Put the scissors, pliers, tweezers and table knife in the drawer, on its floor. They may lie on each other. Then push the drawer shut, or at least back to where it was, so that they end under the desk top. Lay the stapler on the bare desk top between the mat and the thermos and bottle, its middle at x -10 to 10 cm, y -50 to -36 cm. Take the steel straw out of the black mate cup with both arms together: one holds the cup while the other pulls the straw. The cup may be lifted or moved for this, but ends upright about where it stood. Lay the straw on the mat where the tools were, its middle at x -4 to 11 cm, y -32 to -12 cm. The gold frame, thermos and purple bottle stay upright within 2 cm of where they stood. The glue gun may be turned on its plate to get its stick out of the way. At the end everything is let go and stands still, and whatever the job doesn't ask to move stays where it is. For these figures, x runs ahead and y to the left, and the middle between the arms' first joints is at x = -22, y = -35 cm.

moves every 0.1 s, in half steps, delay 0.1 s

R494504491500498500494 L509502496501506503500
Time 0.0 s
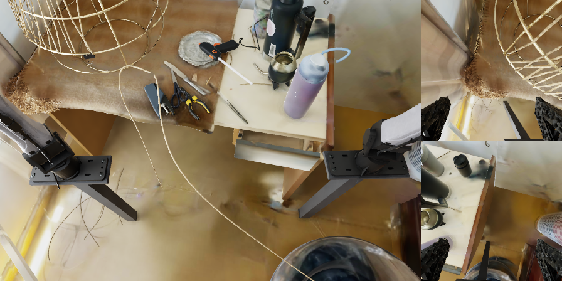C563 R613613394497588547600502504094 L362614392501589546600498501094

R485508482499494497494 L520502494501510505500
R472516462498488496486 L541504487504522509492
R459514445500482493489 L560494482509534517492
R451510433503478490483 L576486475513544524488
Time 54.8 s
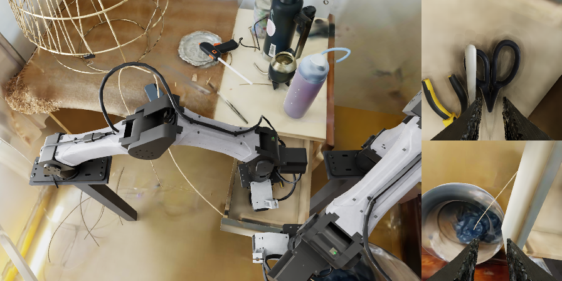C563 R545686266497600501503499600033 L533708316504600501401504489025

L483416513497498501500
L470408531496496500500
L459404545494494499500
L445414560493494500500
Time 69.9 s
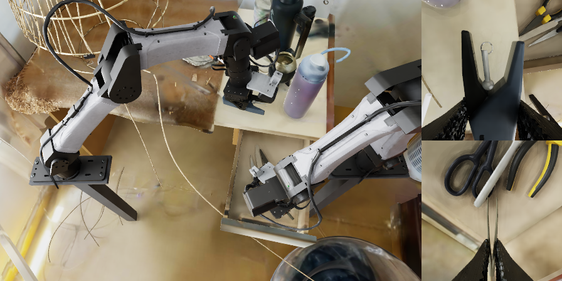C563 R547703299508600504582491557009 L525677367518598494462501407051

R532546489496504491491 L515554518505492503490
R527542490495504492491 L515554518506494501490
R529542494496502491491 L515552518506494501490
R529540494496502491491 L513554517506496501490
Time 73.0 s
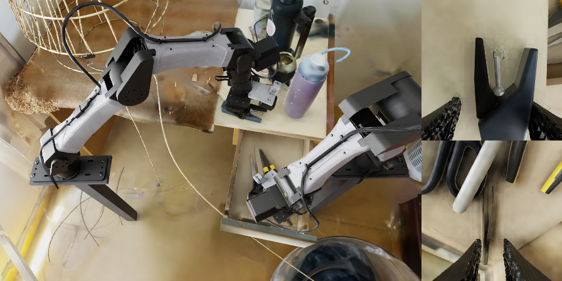C563 R551712298513599501582489556027 L526688369516599497465503406071

hold
hold
hold
hold
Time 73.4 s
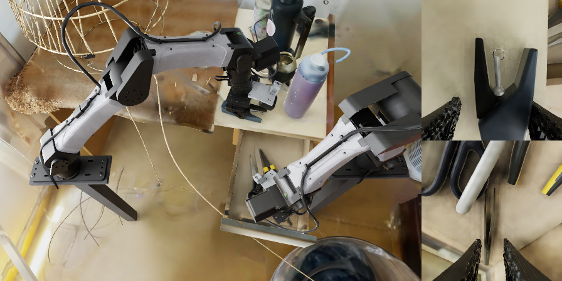C563 R551712298512599501582489556027 L526688369516599497465503406071

hold
R502494501 L497488501
R502486501 L496478500
R502472501 L493460500
R500460500 L488444500
R498446499 L481440500499498497500
R500440500501496498500 L478440498500496496500
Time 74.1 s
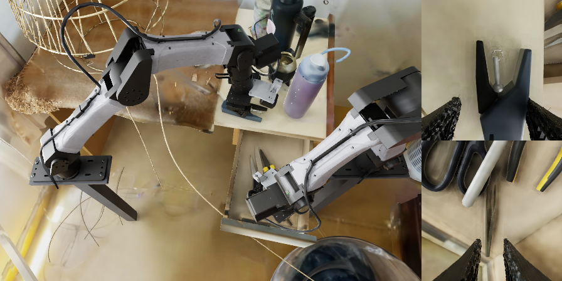C563 R550706297511599501582491556027 L527685369517599497465503406071

R497434493504486500500 L474444493501494491500
R493430489506476501500 L473440495504490486500
R485434479508464502500 L479440499506486478500
R479438473509456505500 L490442508509484470500
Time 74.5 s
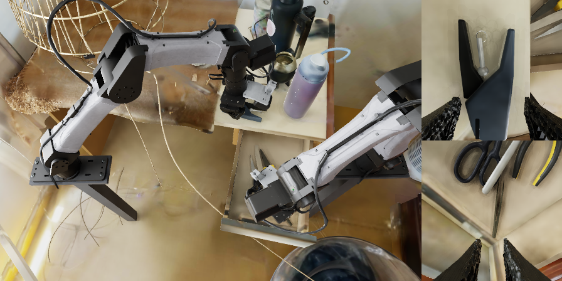C563 R546695294507600502578493562027 L520684366514599496468501405071

R471456464505452508492 L497446512511482467500
R465468458502448508492 L498450515512480465500
R456480450498446511487 L500452516513478463500
R450490444496444511491 L500452516513478463500
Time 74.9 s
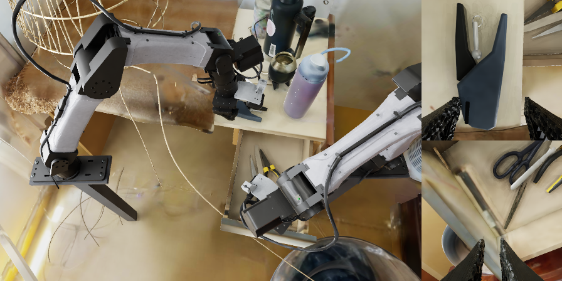C563 R539687287499600503563499578015 L516684365523597499476505403071

R449506441497444510491 L499450518514476462500
R449518441497444510495 L499448521514476462500
R449534446498448511492 L498448520516476463500
R447546449501452514500 L498448522517476461500
